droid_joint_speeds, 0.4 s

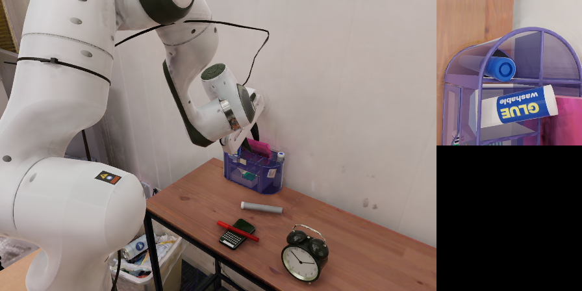R joints 26 31 -20 -119 -37 182 3, 677 124 134, 49 0 -87, 87 1 49, 37. Camera -120 -385 653, 68 56 -48, 62 -78 -3

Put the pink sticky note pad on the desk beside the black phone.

[-0.02, -0.01, 0.02, 0.00, 0.00, -0.01, -0.01, 0.77]
